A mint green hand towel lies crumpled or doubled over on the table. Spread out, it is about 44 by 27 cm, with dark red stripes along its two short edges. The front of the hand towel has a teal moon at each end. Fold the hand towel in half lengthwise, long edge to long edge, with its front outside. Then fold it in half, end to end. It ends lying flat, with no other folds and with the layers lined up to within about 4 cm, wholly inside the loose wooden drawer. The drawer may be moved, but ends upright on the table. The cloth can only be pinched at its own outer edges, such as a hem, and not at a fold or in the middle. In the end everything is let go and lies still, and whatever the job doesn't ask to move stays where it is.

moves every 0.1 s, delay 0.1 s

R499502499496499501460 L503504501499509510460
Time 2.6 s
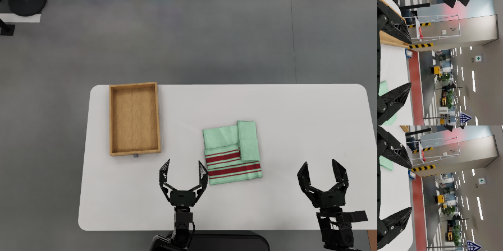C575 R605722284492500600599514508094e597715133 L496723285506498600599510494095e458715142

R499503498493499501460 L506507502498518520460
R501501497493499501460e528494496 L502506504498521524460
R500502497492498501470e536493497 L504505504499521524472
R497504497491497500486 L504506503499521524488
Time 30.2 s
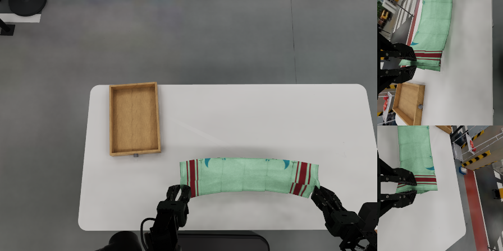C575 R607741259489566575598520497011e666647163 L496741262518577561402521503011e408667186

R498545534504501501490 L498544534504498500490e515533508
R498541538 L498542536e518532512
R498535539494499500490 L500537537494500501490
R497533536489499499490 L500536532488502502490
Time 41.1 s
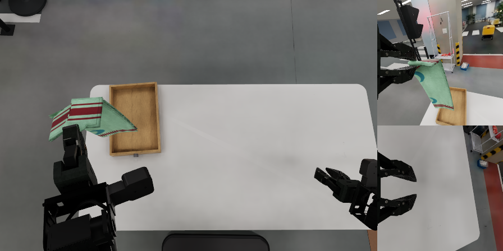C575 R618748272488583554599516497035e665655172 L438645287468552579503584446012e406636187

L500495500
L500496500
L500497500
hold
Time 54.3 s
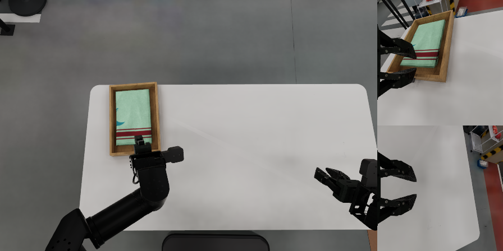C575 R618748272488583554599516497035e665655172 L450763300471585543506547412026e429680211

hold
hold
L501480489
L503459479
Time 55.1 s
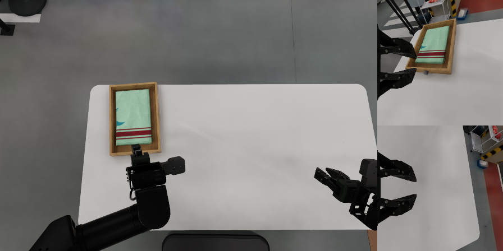C575 R618748272488583554599516497035e665655172 L452744287470585543507546412026e421671209

L508479474
L503497491
hold
hold
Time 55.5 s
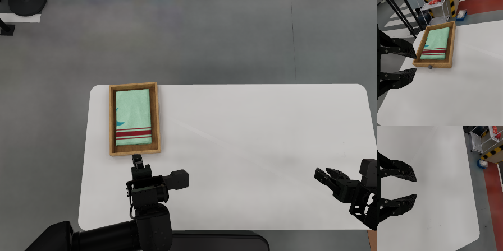C575 R618748272488583554599516497035e665655172 L455737278471585543506546412026e419667207

hold
hold
hold
hold
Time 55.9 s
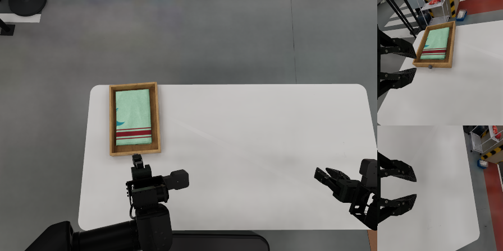C575 R618748272488583554599516497035e665655172 L455737278471585543506547412026e419667207

hold
hold
hold
hold
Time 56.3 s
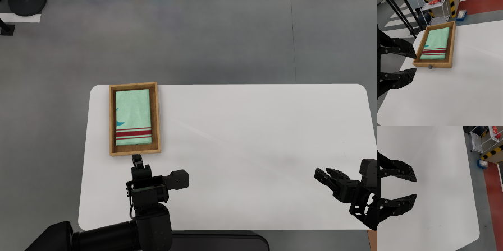C575 R618748272488583554599516497035e665655172 L454737278471585543506547412026e419667207

hold
hold
hold
hold
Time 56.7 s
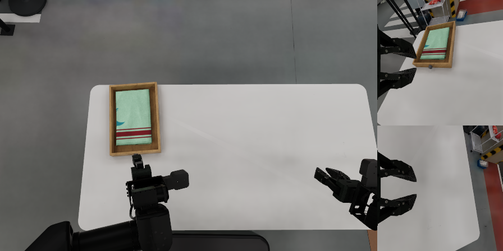C575 R618748272488583554599516497035e665655172 L454737278471585543506547412026e419667207

done
